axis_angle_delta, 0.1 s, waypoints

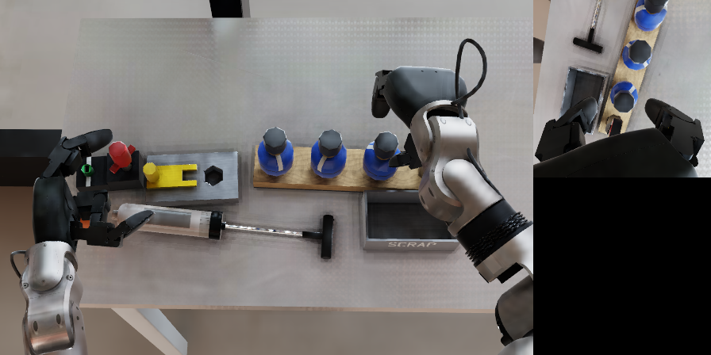R 375 -123 128, -8 25 -96, 97 25 -2, 56, tips -14 50 130, -16 115 128, -47 42 59. L 313 187 156, 50 -86 -2, 86 50 0, 96, tips 17 29 123, 16 142 132, 45 42 56. Camera 8 -4 865, 39 4 -92, 2 -100 -3

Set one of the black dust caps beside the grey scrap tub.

right position: 0.4 -0.2 0.4; rotation: 0.14 -0.86 -0.49 1.5; gripper: 5.2; thumb: 0.0 -0.1 0.0; index: 0.0 0.1 0.0
